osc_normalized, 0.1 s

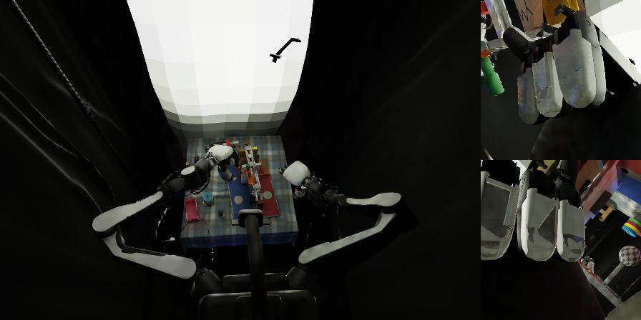R 404 -204 84, 2 43 -90, -85 -46 -24, 93, tips 37 135 71, 40 13 87, 26 79 3, 39 82 -12, 57 74 -22. L 410 36 190, -23 -71 -66, 95 -30 -1, 41, tips 22 -105 81, 23 -43 87, 19 -76 14, 35 -76 4, 52 -75 -7. Camera -126 46 1162, 52 -3 -85, -4 -100 1

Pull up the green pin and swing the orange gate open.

[0.000, 0.000, 0.000, 0.000, 0.000, 0.000, -1.00, 0.000, 0.000, 0.000, 0.000, 0.000, 0.000, 0.000, 0.000, 0.000, 0.000, 0.000, 0.000, 0.000, 0.000, 0.000, 0.003, -0.008, 0.010, -0.009, 0.001, -0.001, 0.19, 0.000, 0.000, 0.000, 0.000, 0.000, 0.000, 0.000, 0.000, 0.000, 0.000, 0.000, 0.000, 0.000, 0.000, 0.000]
